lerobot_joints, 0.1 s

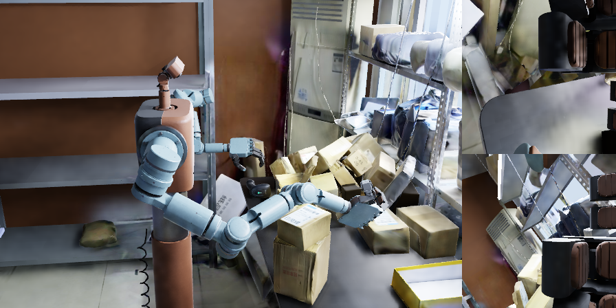R joints 154 -76 36 61 28 -42 -35, 678 -250 330, 9 87 48, -56 -35 75, 42, tips -73 -72 109, -80 -124 116, -58 -137 114, -14 -82 62, 5 -91 50. L joints -135 -20 30 102 81 -79 55, 363 567 94, 16 34 -93, 95 20 24, 74, tips -75 68 112, -88 152 116, -65 165 113, -12 82 61, 8 91 51. Torso joints 186. Base. Head 0 50. Camera 153 -1644 966, 5 94 -34, 100 -5 0
{"right_j1.pos": 154.2, "right_j2.pos": -76.1, "right_j3.pos": 35.7, "right_j4.pos": 60.7, "right_j5.pos": 28.2, "right_j6.pos": -41.6, "right_j7.pos": -34.6, "right_grip.pos": 29, "right_thumb_x.pos": -73.1, "right_thumb_y.pos": -72.3, "right_thumb_z.pos": 108.8, "right_index_x.pos": -79.7, "right_index_y.pos": -123.5, "right_index_z.pos": 115.9, "right_middle_x.pos": -57.7, "right_middle_y.pos": -136.9, "right_middle_z.pos": 114.2, "right_ring_x.pos": -14.1, "right_ring_y.pos": -81.6, "right_ring_z.pos": 61.9, "right_little_x.pos": 5.4, "right_little_y.pos": -91.2, "right_little_z.pos": 50.4, "left_j1.pos": -135.4, "left_j2.pos": -19.6, "left_j3.pos": 30.1, "left_j4.pos": 101.7, "left_j5.pos": 81.0, "left_j6.pos": -79.4, "left_j7.pos": 55.2, "left_grip.pos": 50, "left_thumb_x.pos": -75.0, "left_thumb_y.pos": 68.5, "left_thumb_z.pos": 111.7, "left_index_x.pos": -87.8, "left_index_y.pos": 151.6, "left_index_z.pos": 115.5, "left_middle_x.pos": -65.0, "left_middle_y.pos": 165.5, "left_middle_z.pos": 113.0, "left_ring_x.pos": -12.0, "left_ring_y.pos": 82.2, "left_ring_z.pos": 61.0, "left_little_x.pos": 8.3, "left_little_y.pos": 91.0, "left_little_z.pos": 50.6, "t1.pos": 185.9, "forward.pos": 0.0, "left.pos": 0.0, "turn_left.pos": 0.0, "pan.pos": 0.0, "tilt.pos": 50.0}

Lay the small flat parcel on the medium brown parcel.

{"right_j1.pos": 154.2, "right_j2.pos": -76.1, "right_j3.pos": 35.7, "right_j4.pos": 60.7, "right_j5.pos": 28.2, "right_j6.pos": -41.6, "right_j7.pos": -34.6, "right_grip.pos": 31, "right_thumb_x.pos": -73.1, "right_thumb_y.pos": -72.5, "right_thumb_z.pos": 108.7, "right_index_x.pos": -79.4, "right_index_y.pos": -122.9, "right_index_z.pos": 115.7, "right_middle_x.pos": -57.4, "right_middle_y.pos": -136.1, "right_middle_z.pos": 114.0, "right_ring_x.pos": -14.1, "right_ring_y.pos": -81.5, "right_ring_z.pos": 61.7, "right_little_x.pos": 5.3, "right_little_y.pos": -91.0, "right_little_z.pos": 49.8, "left_j1.pos": -135.4, "left_j2.pos": -19.7, "left_j3.pos": 30.1, "left_j4.pos": 101.7, "left_j5.pos": 81.0, "left_j6.pos": -79.4, "left_j7.pos": 55.2, "left_grip.pos": 51, "left_thumb_x.pos": -74.7, "left_thumb_y.pos": 68.7, "left_thumb_z.pos": 111.5, "left_index_x.pos": -87.6, "left_index_y.pos": 151.1, "left_index_z.pos": 115.5, "left_middle_x.pos": -64.9, "left_middle_y.pos": 165.1, "left_middle_z.pos": 113.1, "left_ring_x.pos": -12.0, "left_ring_y.pos": 82.2, "left_ring_z.pos": 61.0, "left_little_x.pos": 8.3, "left_little_y.pos": 91.1, "left_little_z.pos": 51.0, "t1.pos": 185.9, "forward.pos": 1.8, "left.pos": 9.6, "turn_left.pos": 0.1, "pan.pos": -0.1, "tilt.pos": 50.1}
